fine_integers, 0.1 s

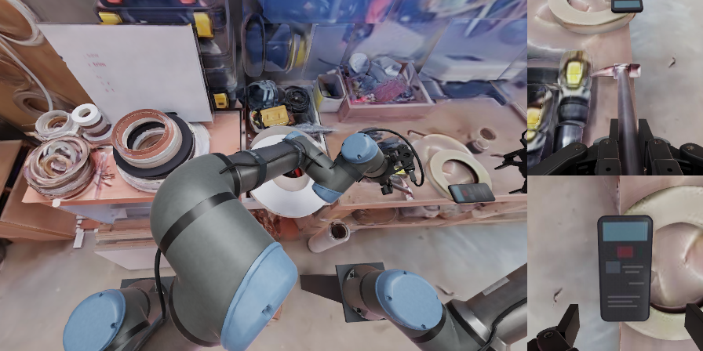R 313 -883 158, 0 0 -100, 100 0 0, 88. L 332 -467 157, -1 -68 -73, -100 2 -1, 19. Camera 72 1 808, 42 -5 -91, -6 -100 3
31259,-88250,15760,22158,22265,-90,8757,33158,-46655,15705,17604,-17983,7030,1899

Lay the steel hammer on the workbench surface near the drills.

31252,-88250,15761,22158,22263,-87,8757,33110,-46474,13125,17598,-17985,7010,0
